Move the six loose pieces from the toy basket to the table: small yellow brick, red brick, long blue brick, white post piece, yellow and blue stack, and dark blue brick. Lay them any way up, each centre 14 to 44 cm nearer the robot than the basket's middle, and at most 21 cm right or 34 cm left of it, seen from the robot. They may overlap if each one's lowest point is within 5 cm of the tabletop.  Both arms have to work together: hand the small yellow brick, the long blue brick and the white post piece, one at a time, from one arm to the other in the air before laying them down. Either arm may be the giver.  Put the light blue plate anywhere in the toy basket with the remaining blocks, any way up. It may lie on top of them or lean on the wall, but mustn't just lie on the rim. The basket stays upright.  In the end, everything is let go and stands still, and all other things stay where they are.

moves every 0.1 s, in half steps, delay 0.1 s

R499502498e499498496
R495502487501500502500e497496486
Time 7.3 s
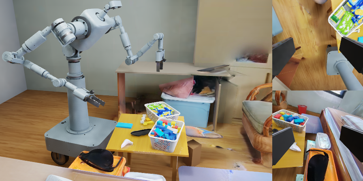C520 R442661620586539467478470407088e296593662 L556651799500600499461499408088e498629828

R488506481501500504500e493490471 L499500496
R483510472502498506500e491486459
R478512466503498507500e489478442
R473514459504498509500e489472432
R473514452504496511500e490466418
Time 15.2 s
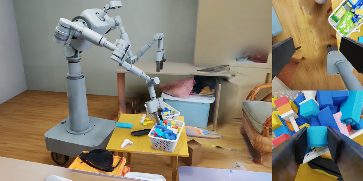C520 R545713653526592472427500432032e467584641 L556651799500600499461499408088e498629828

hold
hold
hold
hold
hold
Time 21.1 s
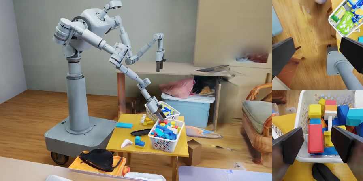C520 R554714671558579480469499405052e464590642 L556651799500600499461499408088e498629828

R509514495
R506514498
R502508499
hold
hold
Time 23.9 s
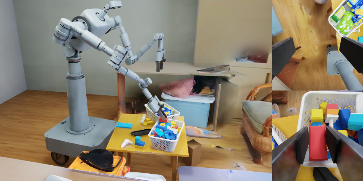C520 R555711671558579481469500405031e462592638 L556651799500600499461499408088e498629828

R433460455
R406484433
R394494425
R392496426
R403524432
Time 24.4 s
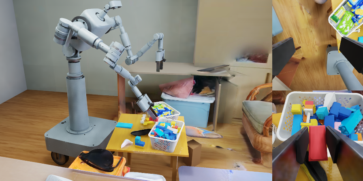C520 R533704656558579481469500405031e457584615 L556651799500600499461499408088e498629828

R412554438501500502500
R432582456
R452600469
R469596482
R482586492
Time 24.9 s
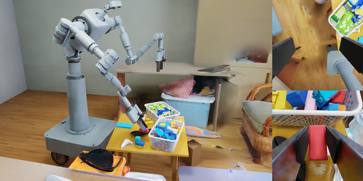C520 R517719644558579481469500405031e448591606 L556651799500600499461499408088e498629828

R491574499
R496566500
R496546501
R498528501
R500516500
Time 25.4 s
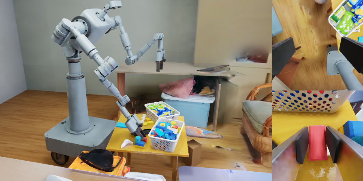C520 R514739642558579481469499405031e444603614 L556651799500600499461499408088e498629828

R500508500
R501504502500500500521
R500500500500500500521
R498500501500500500508
hold
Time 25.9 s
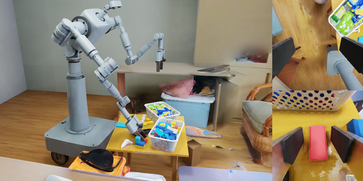C520 R515740642558579481469499405051e444604615 L556651799500600499461499408088e498629828

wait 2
R496470501
R491442504
R504420509501502502500
R511410517
R545414539505506507500
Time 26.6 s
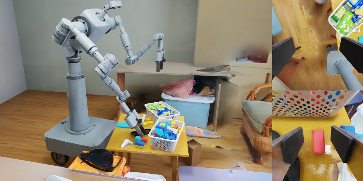C520 R514728644557580480468499405051e447597611 L556651799500600499461499408088e498629828

R576420559507508512500
R585420566506510510500
R589416564505510509500
R588434562506508510500
R591450557504508511500
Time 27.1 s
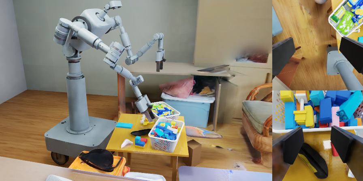C520 R533707659546587480461500408051e459584618 L556651799500600499461499408088e498629828

R568502527503506507500
R547548505
R523554493
R514542497
R505522496
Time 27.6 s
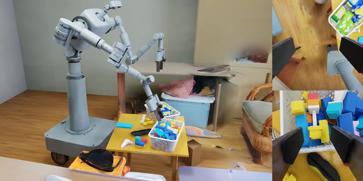C520 R547711663542589480458500409051e463587632 L556651799500600499461499408088e498629828

R499506498
hold
hold
R505514502
R508528503499498498500
R508530499
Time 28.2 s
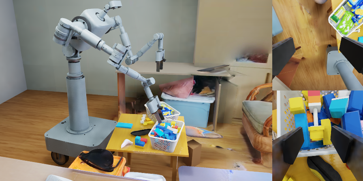C520 R548714663542589481458500409051e462590634 L556651799500600499461499408088e498629828

R507528497
R507524497
R507520497
R504512499500500500473
R500504500500500500473
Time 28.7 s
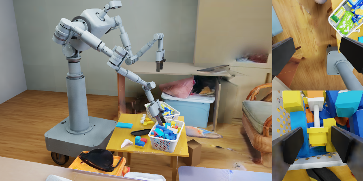C520 R551721663543588481458500409044e461594641 L556651799500600499461499408088e498629828

R500500500500500500488
R500500500500500500493
R500500500500500500493
R500500500500500500493
R500478494 L491506476500490500500
R499456487 L481510451501478502500
R503432490 L467514420499468503468
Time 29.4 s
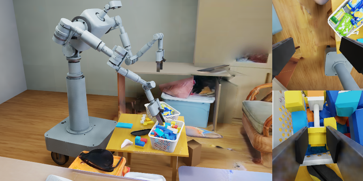C520 R551718663543588481458501409032e461593638 L556651795500600499467499406088e496630824

R501422497 L461516404499460503468
R479434519501478497490 L454518391499456503485
R456450541500458496490 L454520391499454503500
R442466544500452496490 L453520389499456503500e464496439
R440476544502448493490 L451520390499456503500e471494451
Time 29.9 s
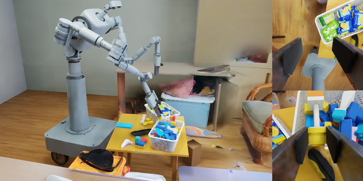C520 R544702668547588491478502403031e462580622 L545655769499600498508498400057e485630803

R436480546502448493490 L455518393499456503500
R435480549500448494490 L455520393500456504500
R437478548500446494490 L451520390500456504500e482486458
R437478548500448496490 L452518392500456504500e513492489
R438480545500448494490 L457522399501458502500
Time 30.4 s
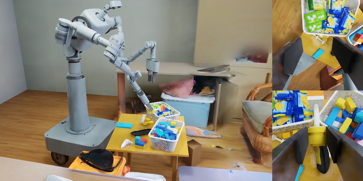C520 R529697681551584515524503403031e460572610 L534660741498600496547498412057e477627790

R439480547502450493490 L458522401501458502500
R444482543502454495490 L463534416501464502500e523488493
R449482541500458496490 L472546434501472502500e521492498
R458486529499466496490 L485552465503486501500
R467488526500472496490 L494556490
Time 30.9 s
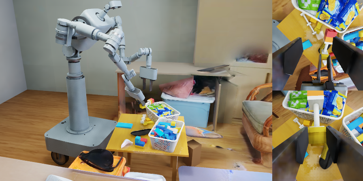C520 R512691694542581540567502425031e461562607 L523671717497600496576500435057e481625788

R477492518500478496490 L497544497e522508528
R483494513499486498490 L498530501e532506533
R491498505500494500490 L502516506
L503504501
hold
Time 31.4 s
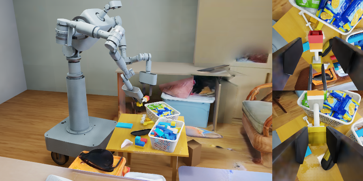C520 R507689698538580547577501436031e462558608 L523680717497600497577501436057e485626792

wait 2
L496514500498498501500
L492530501496498501500
L493536503e509510529
L494536502e519506527
L501530502
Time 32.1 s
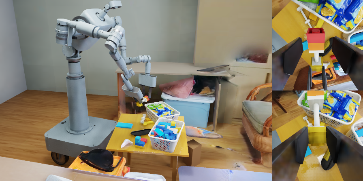C520 R507689698537580547577501436031e462558608 L521685716496600495577500437057e485627795

L500524500
L500514500498500501468
L500504500498500501468e517500515
L500500500500500500485e518498512
L501500502501500497493
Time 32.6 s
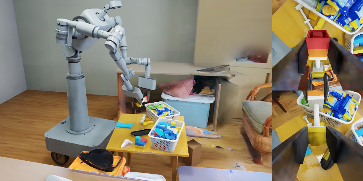C520 R506690698537580546577501436031e462558608 L520690715495600494577500437032e487628797

L500500500500500500493
L501500502500500500493
hold
hold
R500498500500500500519
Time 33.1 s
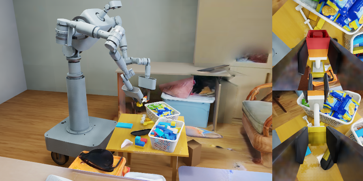C520 R507690698538580546577500437031e462558608 L521690716496600494577499437032e488627798

R500498500500500500519
R492478486500500500508 L516500524
R483454472500502500500 L531500546498498501490
R523474459500526496500 L494540556496480501490e480532565
R563506457500546494500 L449578556493464505504e438552579
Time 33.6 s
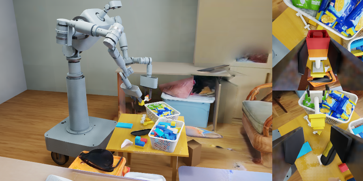C520 R506684694540580545574500433050e460556604 L524690721497600493580498440032e487629804

R572520464504552494500 L427596560491460505500
R573528466504554494500 L421602562493460505490
R573530468504554494500 L420602561494460507490
R574530469502552495500 L421600556492458507504
R576528469502552493500e506566554 L429596551493464505500
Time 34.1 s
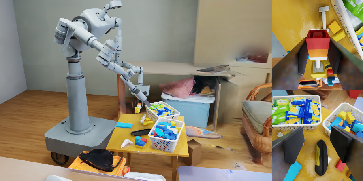C520 R526690683561577520533498405050e451579602 L507715735498599483597498474032e465641823

R577528471503554492500 L436596546495470504490
R578528468502552493500 L459586528497482503490
R576530469502552495500 L483574513499494503504
R577538471502544495500 L492552507e479498484
R576548475502538495500 L499530503500500500490e480498482
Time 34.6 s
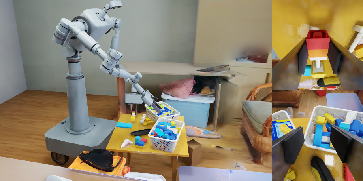C520 R548698673568572487483499402050e453596620 L496738744499598479600500493032e450643832

R562552478501524497500 L497516497
R551552487500508500500 L498508501500500500504
R535544491 L500504500500500500519
R524532489 L500500500500500500519
R511516496 L500500500500500500507
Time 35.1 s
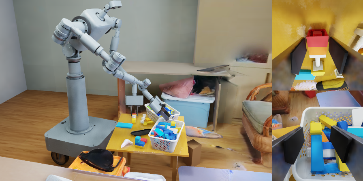C520 R563711668567571478468501405050e455602640 L497741744499598479600499493047e448643830

R503502501
hold
hold
R504506500 L500492500
R507512502498500501500 L500486500
R508514503 L500484500
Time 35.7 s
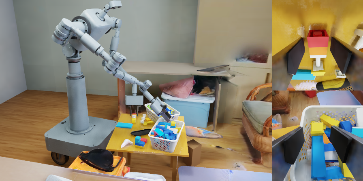C520 R564713668567571478468501405050e456603644 L497740744499598479600500493050e448643830

R509514501 L500484500
R511512500 L500482500
R511512496 L499482498
R511512496 L500484500
R511512496 L500484500
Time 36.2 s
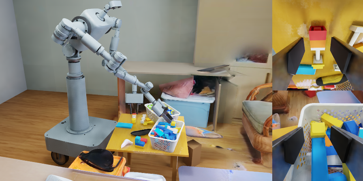C520 R567716668567571478468500405050e456603652 L497736743499598479600500494050e447643830

R509510496 L499484498
R508508499 L500484500
R504506500 L500484500
R502504499 L499484498
R503502501498500501474 L500484500
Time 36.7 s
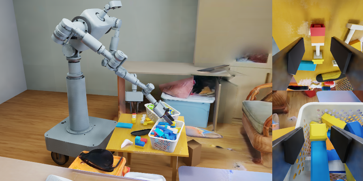C520 R570718667567571477468500405050e457602661 L496731743499598479600500493050e446643830

R502500499498500501474 L500484500
R501498502500500500490e495508493 L500490500
R500500500499500498493e494510490
R500502500502502499493
R500500500500500500494
